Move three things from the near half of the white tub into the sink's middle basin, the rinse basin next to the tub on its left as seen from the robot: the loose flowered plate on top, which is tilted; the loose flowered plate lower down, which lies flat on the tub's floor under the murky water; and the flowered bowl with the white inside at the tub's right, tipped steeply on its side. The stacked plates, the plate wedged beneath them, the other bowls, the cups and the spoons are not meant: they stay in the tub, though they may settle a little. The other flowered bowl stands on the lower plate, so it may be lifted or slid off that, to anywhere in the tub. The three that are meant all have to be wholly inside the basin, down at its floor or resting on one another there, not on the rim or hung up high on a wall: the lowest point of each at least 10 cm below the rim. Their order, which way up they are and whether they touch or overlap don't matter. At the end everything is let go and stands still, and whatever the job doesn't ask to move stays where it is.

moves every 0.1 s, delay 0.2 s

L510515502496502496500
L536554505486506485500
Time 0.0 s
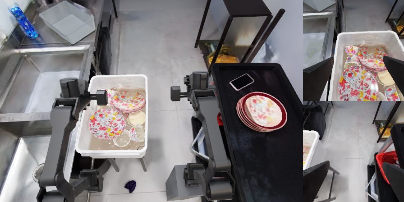C558 R539664371497567575600501504087 L428661364501562578600498500086

L567597497473510473500
L585624475461510467500
L584621449456507470500
L567597436459503477500
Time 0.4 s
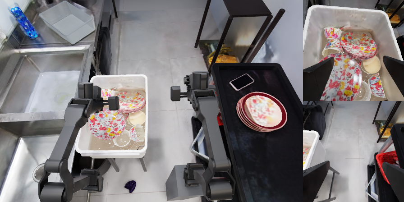C558 R539664371497567575600501504087 L449694359529581552595469496086

L540559450472500486500
L515523478488499495500
L503504496
hold
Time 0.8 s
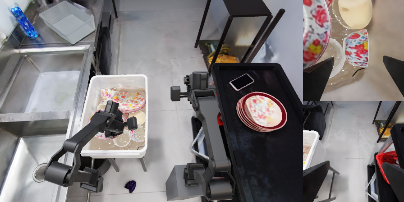C558 R539664371497567575600501504087 L467720339547587515587452511086

hold
hold
L503505502
L510518505500501500500
L515528505501502500500
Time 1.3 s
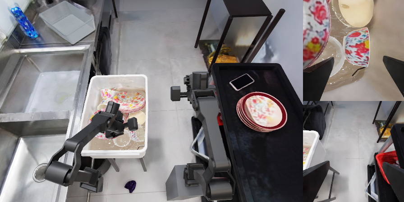C558 R539664371497567575600501504087 L467720340546588515587452511086

L512526503
L506513501
L501503501
hold
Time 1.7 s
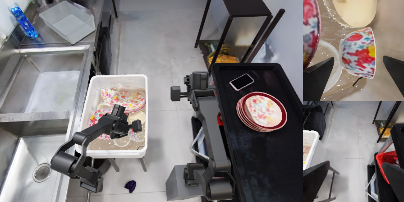C558 R539664371497567575600501504087 L471729341546587515587452509086

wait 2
L501500500500501500490
L501499500500501500490
L501498500501501500481
L501497500500501500481
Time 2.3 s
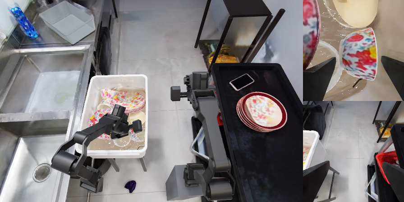C558 R539664371497567575600501504087 L471729341546587515587452509071

L499490500500500500481
L498483501501499500481
L492470502503497499490
L486460503505495498481
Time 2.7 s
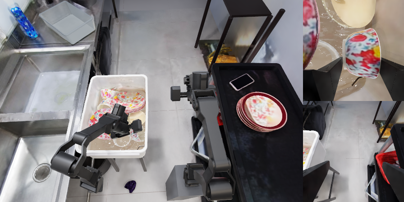C558 R539664371497567575600501504087 L471726341546587515587452509053

L477455505508492498481
L472456506510489498490
L467460508511487498490
L465463508512486498490
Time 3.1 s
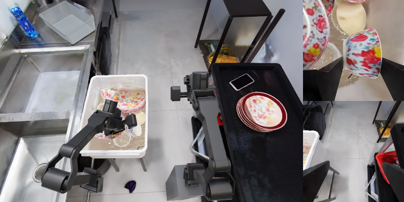C558 R539664371497567575600501504087 L463710343546584529585449514052

L464467509513486499490
L464470508513487499490
L464472507512487500490
L463473508512486501490
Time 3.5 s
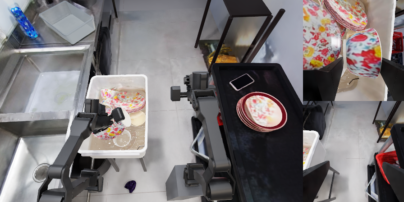C558 R539664371497567575600501504087 L449696348540576551580444521052

L463472508513487501490
L463473508513487502490
L461472508513487503490
L461471508513487503490
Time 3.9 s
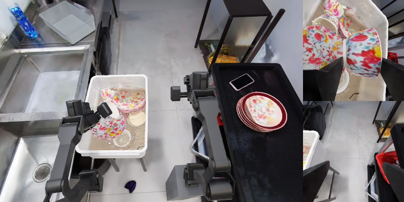C558 R539664371497567575600501504087 L434686352528566570576440526052

L459469507513487503490
L459469506513487504490
L464473503511489504490
L468477501509491503490
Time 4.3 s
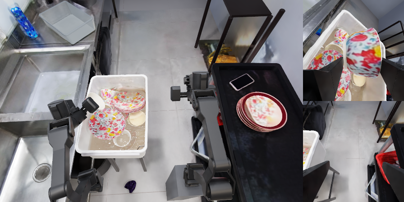C558 R539664371497567575600501504087 L418675356512553584573438529052

L483486500505495502490
L495495500
hold
hold
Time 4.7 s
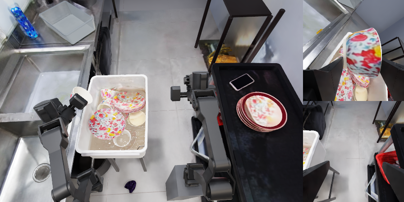C558 R539664371497567575600501504087 L410669357503546589572438530052

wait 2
L497500501500499499490
L487503504500496498490
L474507509499491496490
L461513512499486494490
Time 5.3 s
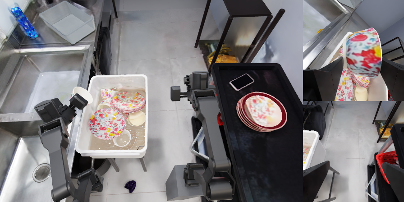C558 R539664371497567575600501504087 L408670357502546589571437531052

L448519512498482492490
L435525509499478491490
L425531505499475490490
L416539497500472489490
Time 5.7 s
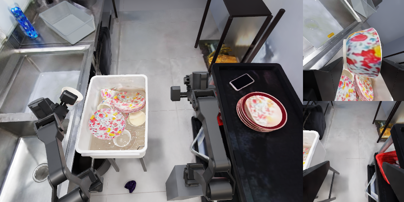C558 R539664371497567575600501504087 L389677363486549586555432548052

L410545487501469488490
L408552476502467488490
L409558463503466488490
L412563450504465488490
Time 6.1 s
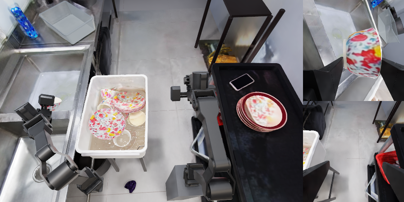C558 R539664371497567575600501504087 L355695361460554574519426564052

L418567438505464489490
L429570429506464490490
L441571422507465491490
L454571418507466492490
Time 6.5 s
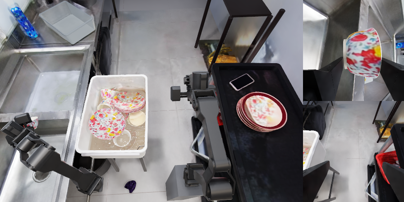C558 R539664371497567575600501504087 L321722339438559551475423559052

L466568416507467493490
L479564419507470495490
L489559424507472496490
L499553432506475497490
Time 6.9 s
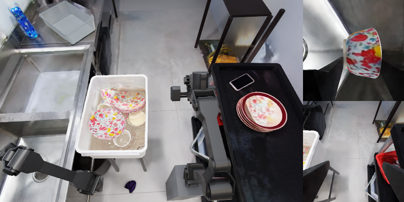C558 R539664371497567575600501504087 L305750307426563524445423533052

L504543442505479498490
L507535454504483498490
L506526467503487499490
L504515482502492500490
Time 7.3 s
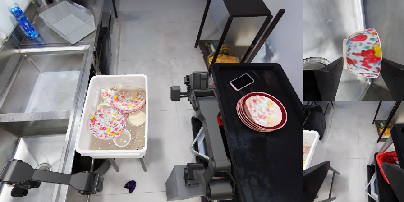C558 R539664371497567575600501504087 L305768283425565505435424509052

L501505493501497500490
L501502499
hold
L501502500
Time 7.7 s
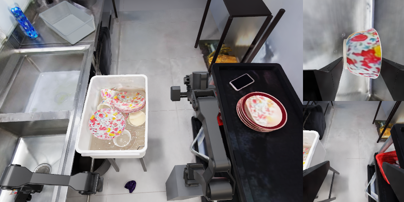C558 R539664371497567575600501504087 L305770279424565501435424503052

hold
L501502500
L502502500
L501502500
hold
L503498500500500500514
L505496500500500500511
L508493500500500499507
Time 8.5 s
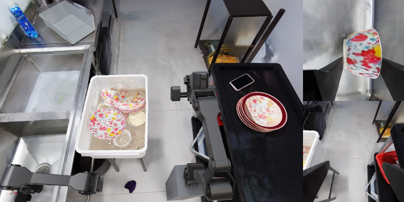C558 R539664371497567575600501504087 L305770279424565502435424503054

L507488500500500500495
L506486500500500501505
L506487500
L509478500
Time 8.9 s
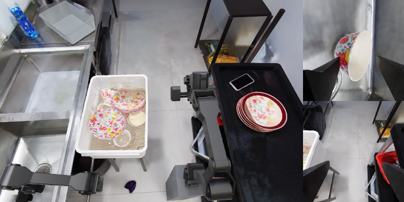C558 R539664371497567575600501504087 L309768278425567501433425503063

L511469500
L517462511498504498500
L522459521495507496500
L526461530494511494500
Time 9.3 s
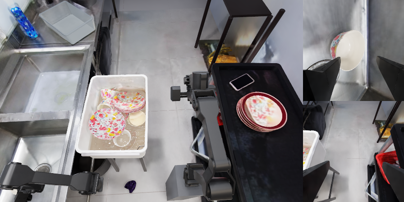C558 R539664371497567575600501504087 L314757279425567502433425504063

L527464532493512493500
L528466533492514493500
L528467534492515493500
L527469534492515494500
